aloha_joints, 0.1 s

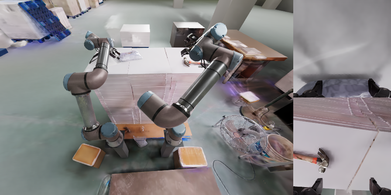R joints 40 -116 86 -86 -55 -48, 437 -347 186, 69 9 -72, -13 99 -1, 88. L joints 93 -64 50 -78 -139 89, 676 246 52, 5 -76 -65, 100 7 0, 88. Camera -340 -4 567, 66 -2 -75, -2 -100 1
[1.630, -1.109, 0.877, -1.358, -2.422, 1.556, 1.00, 0.701, -2.029, 1.493, -1.502, -0.954, -0.844, 1.00]

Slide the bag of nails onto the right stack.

[1.592, -1.110, 0.885, -1.390, -2.422, 1.524, 1.00, 0.701, -2.029, 1.493, -1.502, -0.954, -0.844, 1.00]
